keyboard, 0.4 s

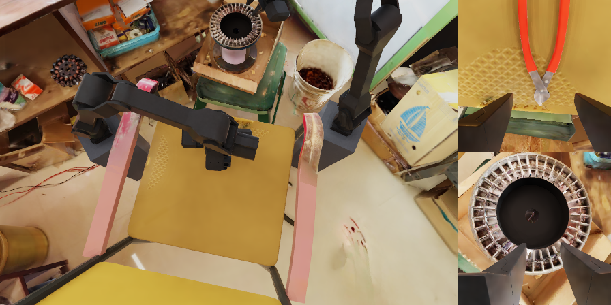R 69 639 592, -44 90 -4, -40 -16 90, 32. L -30 765 239, 1 95 30, -100 -1 6, 58. Camera 903, 0 97 25, 100 0 0

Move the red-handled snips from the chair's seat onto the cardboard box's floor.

L> f28
